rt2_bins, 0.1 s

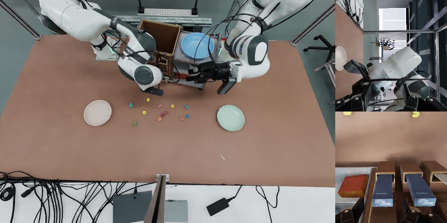R 368 -20 236, -55 12 -83, -23 -97 1, 67. L 496 120 430, 17 -99 1, 1 1 100, 56. Camera 837 26 930, -32 0 -95, -2 100 1

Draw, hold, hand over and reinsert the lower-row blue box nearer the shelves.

0 127 128 124 129 132 128 61 128 128 128 128 128 128 94
